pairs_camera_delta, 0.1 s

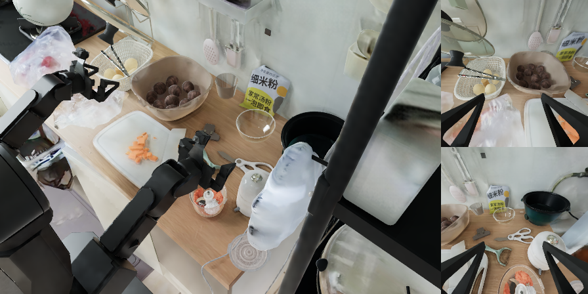R -8 22 968, 62 -32 71, 74 53 -41, 99. L -352 -213 1167, 61 -30 73, 75 52 -41, 99. Camera 940, 0 -63 -78

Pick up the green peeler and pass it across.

R: position x=-2 y=-1 z=+5 rotation rx=-1.8 ry=-1.5 rz=-1.1 grip=-40
